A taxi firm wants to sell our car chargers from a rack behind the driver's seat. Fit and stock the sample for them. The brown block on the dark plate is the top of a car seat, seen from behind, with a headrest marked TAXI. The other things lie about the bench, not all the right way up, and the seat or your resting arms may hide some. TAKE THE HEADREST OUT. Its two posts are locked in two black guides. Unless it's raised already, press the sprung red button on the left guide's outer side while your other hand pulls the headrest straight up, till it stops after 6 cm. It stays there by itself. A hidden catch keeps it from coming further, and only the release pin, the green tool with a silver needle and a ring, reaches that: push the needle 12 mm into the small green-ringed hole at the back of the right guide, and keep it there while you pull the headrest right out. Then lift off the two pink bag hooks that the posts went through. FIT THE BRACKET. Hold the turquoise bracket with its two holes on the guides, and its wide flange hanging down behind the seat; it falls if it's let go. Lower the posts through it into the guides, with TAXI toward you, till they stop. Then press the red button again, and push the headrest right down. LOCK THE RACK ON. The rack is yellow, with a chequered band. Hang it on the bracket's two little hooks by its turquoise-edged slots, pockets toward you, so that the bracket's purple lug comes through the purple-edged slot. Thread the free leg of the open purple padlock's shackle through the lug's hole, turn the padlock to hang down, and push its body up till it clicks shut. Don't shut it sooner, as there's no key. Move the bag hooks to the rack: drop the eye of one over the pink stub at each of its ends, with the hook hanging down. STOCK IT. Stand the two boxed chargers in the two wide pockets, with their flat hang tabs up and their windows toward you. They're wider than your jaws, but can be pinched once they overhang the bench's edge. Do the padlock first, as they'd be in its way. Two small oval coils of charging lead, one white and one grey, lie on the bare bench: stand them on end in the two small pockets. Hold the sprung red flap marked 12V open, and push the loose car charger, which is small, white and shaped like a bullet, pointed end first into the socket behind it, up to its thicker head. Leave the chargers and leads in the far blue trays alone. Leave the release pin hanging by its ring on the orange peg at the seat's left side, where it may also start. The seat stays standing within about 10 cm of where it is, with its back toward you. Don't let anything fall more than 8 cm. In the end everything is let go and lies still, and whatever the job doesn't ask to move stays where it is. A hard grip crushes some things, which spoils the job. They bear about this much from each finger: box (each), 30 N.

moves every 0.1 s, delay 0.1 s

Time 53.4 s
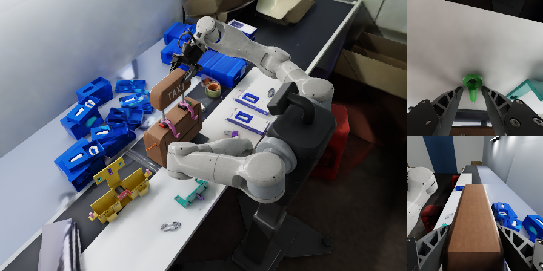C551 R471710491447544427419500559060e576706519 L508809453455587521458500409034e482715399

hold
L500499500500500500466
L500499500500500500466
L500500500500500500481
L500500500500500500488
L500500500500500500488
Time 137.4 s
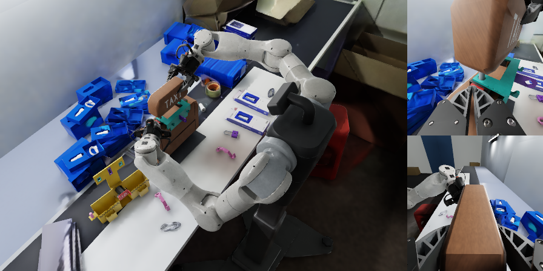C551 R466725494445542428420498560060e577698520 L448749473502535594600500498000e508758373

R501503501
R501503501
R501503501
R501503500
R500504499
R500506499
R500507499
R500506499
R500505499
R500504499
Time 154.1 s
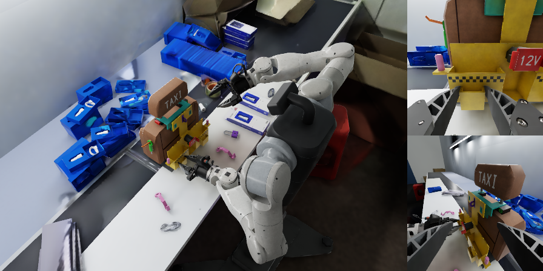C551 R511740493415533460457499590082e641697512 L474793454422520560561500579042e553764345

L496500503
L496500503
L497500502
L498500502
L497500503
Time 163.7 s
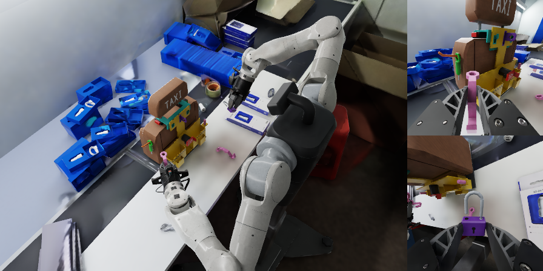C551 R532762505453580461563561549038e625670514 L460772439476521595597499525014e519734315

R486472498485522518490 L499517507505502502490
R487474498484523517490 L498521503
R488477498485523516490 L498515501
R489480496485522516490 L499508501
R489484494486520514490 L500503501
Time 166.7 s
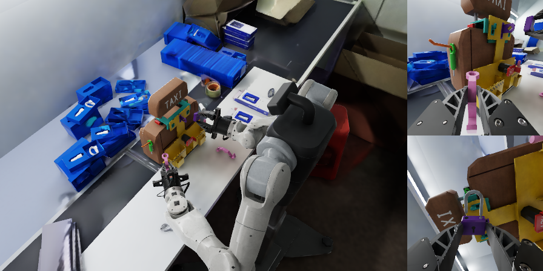C551 R488749477411503546491597478038e614759486 L459780440477517596597500523014e521742320

R480511481515499493490
R483508484513499494490
R488503489509498497490e491506488
R492502492505498498490e501508482
R497503499
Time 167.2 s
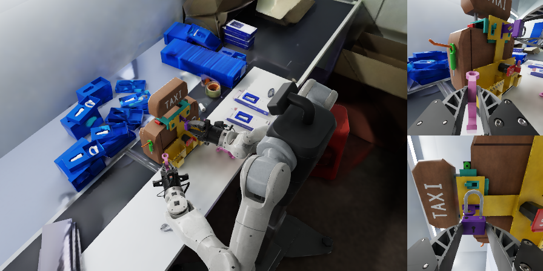C551 R480753469410502544501600499038e606762481 L459780440477517596597500523014e521742320

hold
hold
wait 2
R498499500501501501490
R497499499
R496499499501501501490e503507480
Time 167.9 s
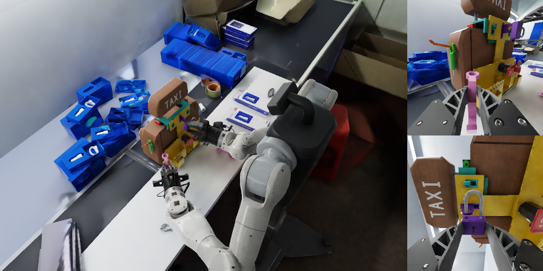C551 R479753469411501545501600499038e607764477 L459780440477517596597500523014e521742320

R497498499e507508475
R499503502
R497502503
R496500502e504505480
R495499502500500501490e505505474
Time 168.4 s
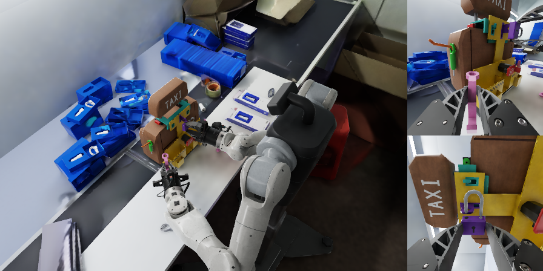C551 R477752469410499545500600501038e608766471 L459780440477517596597500523014e521742320

R498502503
R498501503
R497500503
R496500503e501502484
R496499503e501503481
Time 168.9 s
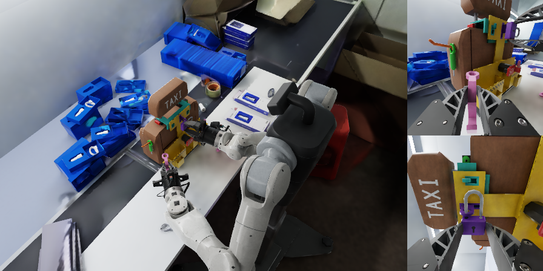C551 R476752470411499545499600501038e608767465 L459780440477517596597500523014e521742320

R499502504
R498501504
R497500503
R496499503
R496498503e497501491
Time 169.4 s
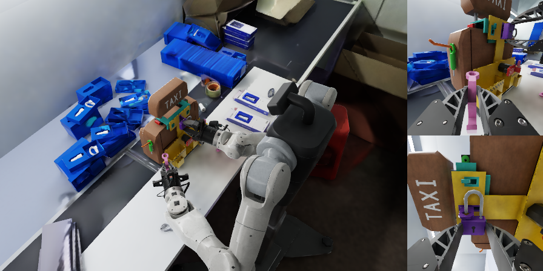C551 R475753471411500545500600500038e608768461 L459780440477517596597500523014e521742320

R497499502e498501490
R498501500
R497501498
R496499497
R497499497
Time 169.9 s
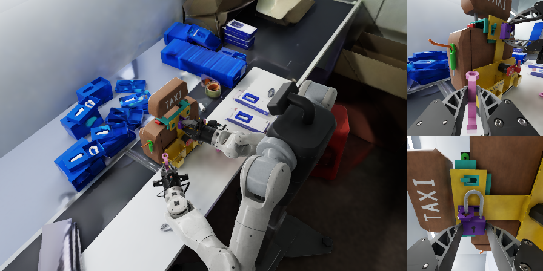C551 R473753471411500545500600500038e607768458 L459780440477517596597500523014e521742320

R497499496
R497499496
R497499496
R497499496
R497499496e498501492
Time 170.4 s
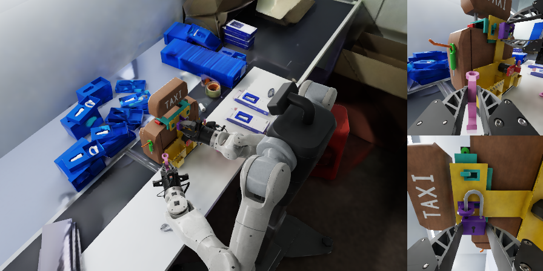C551 R472753470411500545500600500038e606768457 L459780440477517596597500523014e521742320

R497499497e498501491
R498501497
R498501497
R498500497
R498499496
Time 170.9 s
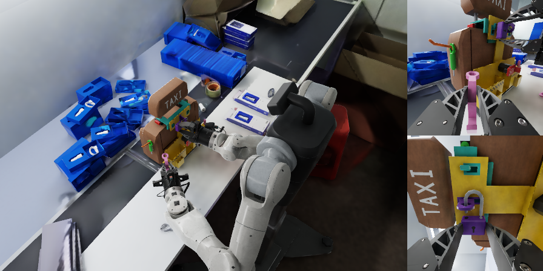C551 R471753468411500545500600500038e605768455 L459780440477517596597500523014e521742320

R497499496
R497499497
R499499498
hold
hold
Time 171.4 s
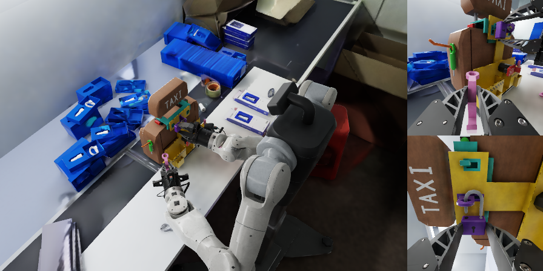C551 R470753467411500545500600500038e604768454 L459780440477517596597500523014e521742320

hold
L500502499499501501490
L500504499
L499504499
L499504500
L500505500
L500506500
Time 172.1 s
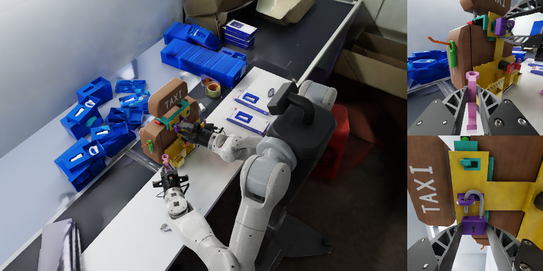C551 R470753467411500545500600500038e604768454 L459782440478517596597501522014e520742320

L500504500
L500504500
L500505500
L500505500
L500504500
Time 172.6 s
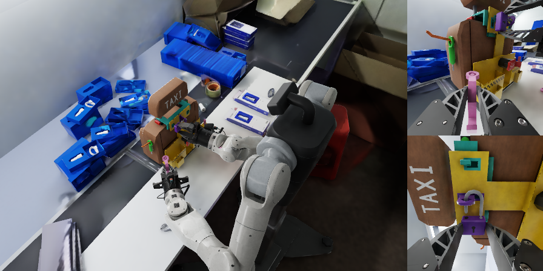C551 R470753467411500545500600500038e604768454 L459784440478517596597501522014e521743321

L500504500
L500505500
L499505500
L500504500
L500504500
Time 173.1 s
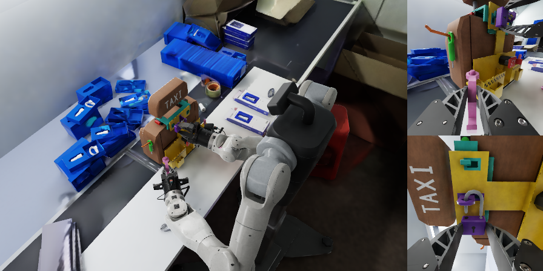C551 R470753467411500545500600500038e604768454 L459787440478517596597501522014e521744322

L500505500
L500504500
L500503500
L500504500
L500503500
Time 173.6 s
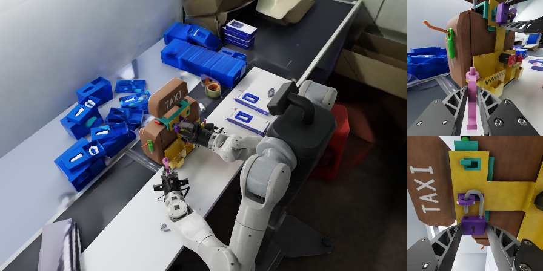C551 R470753467411500545500600500038e604768454 L459789440478517596597501522014e521745323

hold
hold
hold
R499501500502501499490 L500500500499500500539
R498502499504501498490 L500500500499500500539
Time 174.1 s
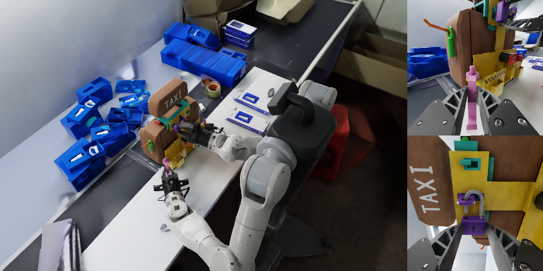C551 R470753467411499546500600501038e603768455 L459789440478518596597501522021e521745323

R499506499509500493490 L500500500500500500530
R500509500515500488490 L499500500500500500510
R502511502521499485490 L500500497
R503512503525499482490e500500505 L502499494
R504512505526500481490e500500500 L504497483
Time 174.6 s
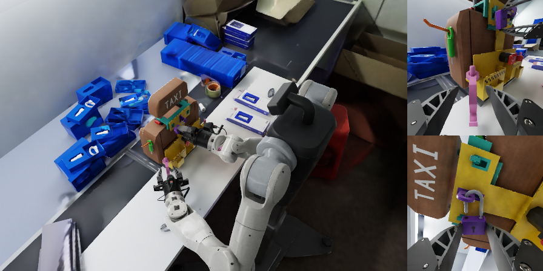C551 R470758467411506546523592532038e602768459 L460789439478518596597501522051e521743321

R505513507524501481490 L506495474
R506511508525501481490 L507496469498501501500
R506509509526500482490 L508496468496503502500
R507507510526500482490e500500503 L507498469488510506500
R507506511526500481490e500500499 L506501471481515509500
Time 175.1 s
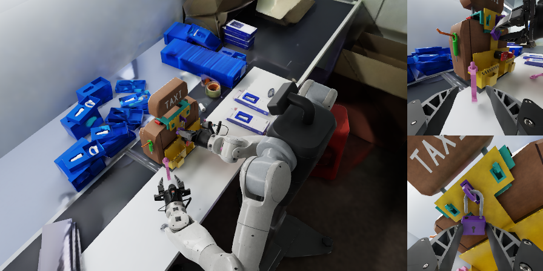C551 R473763471415514551550554568038e601768463 L463787424484525595599507515051e520730313

R509507512524501481490 L502501476478518511500
R509503513524501483490 L504504479477519511500e477461497
R507500510521500486490 L502503480478519512500e478465501
R505499508517500488490e499500502 L503504481478520511500
R504499506511501492490e500500497 L502504482478520512500
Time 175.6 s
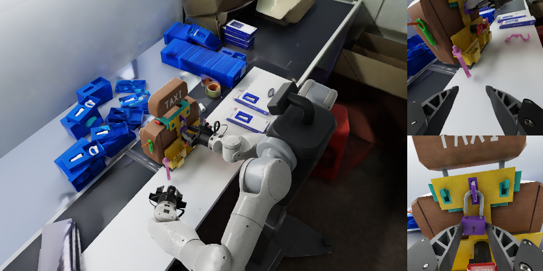C551 R477766476420517557559507580038e601767465 L464789412506561579593526473051e508710311

R503500505506501496490 L502504482479520512500
R502500503504501498490 L504504482479520512500
R501500502 L503503481479520513500
L504502481480520513500
R501499502 L502502481480520513500
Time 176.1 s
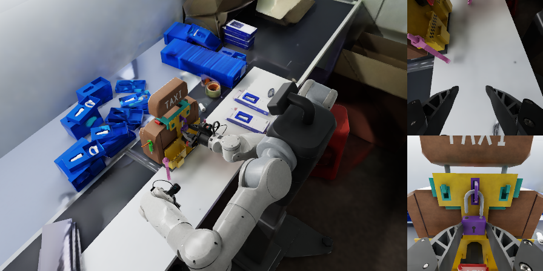C551 R477766477421518559560500580038e600767465 L466792401511589544568526431051e500698315

R501499502 L504502479480519514500
L506504476479519514500
L509504476481517513500
L508504473481515514500e501499499
L509504478485511511500e503504497
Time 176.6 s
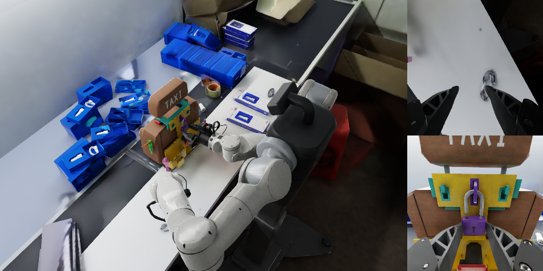C551 R477766477421517559560500580038e600767465 L467794387493600506536508407051e497691318

L509503484489508508500
L507503488493505505500
L505502492496504503500
L501500497
Le498495502
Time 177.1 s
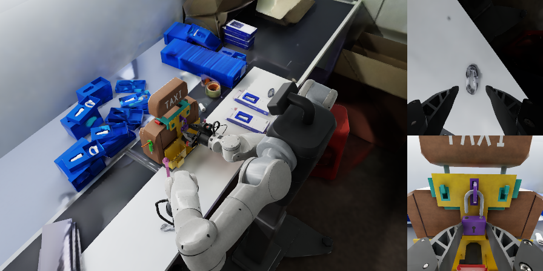C551 R477766477421517559560500580038e600767465 L469795381483599496526500403051e498692317

Le497495503
hold
hold
hold
R500499500501500502490
R500498500503500504490
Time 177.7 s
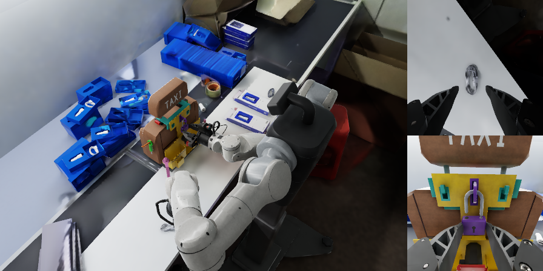C551 R478765478421516560561500580038e600767465 L469795381483599496526500404051e497691317

R500499499502500503490
R500497499
R500495499
R500494499
R499494499
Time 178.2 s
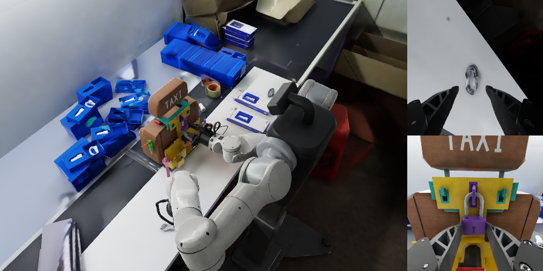C551 R478764478421513560561500580038e601767466 L469795381483599496526500404051e497691317

R499494499
R499494499
R499494499
R500494499
R500494499
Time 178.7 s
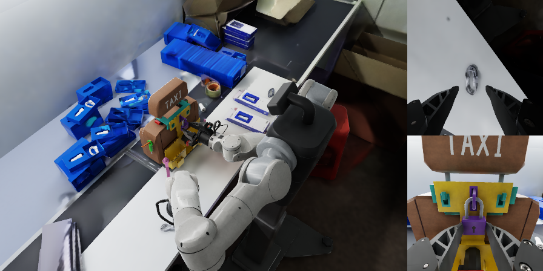C551 R478762478421513560560499580038e600767466 L469795381483599496526500404051e497691317

R499494499
R499494499
R499495499
R499496500
R499499500
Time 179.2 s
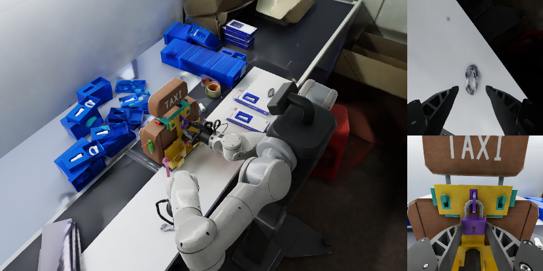C551 R478761478421513560561499580038e600767466 L469795381483599496526500404051e497691317

R499500499
R500502499
R500503499
R500503499
R500503499e503501495
R500504499e504501494
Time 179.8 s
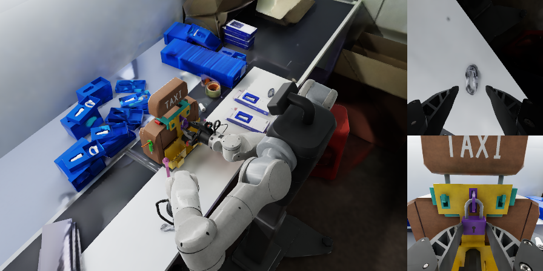C551 R477762478421512560560500580038e600767466 L469795381483599496526500404051e497691317

R500504499
R500502499
hold
hold
hold
R500501500500500501518 L499506500
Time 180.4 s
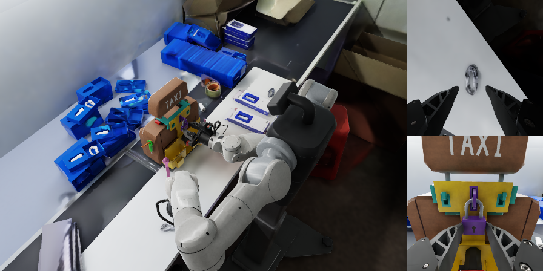C551 R478763477421513560561500580038e601767465 L469795381483599496526500404051e496690319

R500501500500500501518 L499511500500501500500
R500501500500500500515 L497522499499502500500
L494529499499503500500
R502500498 L496527497
R505500496 L497520496
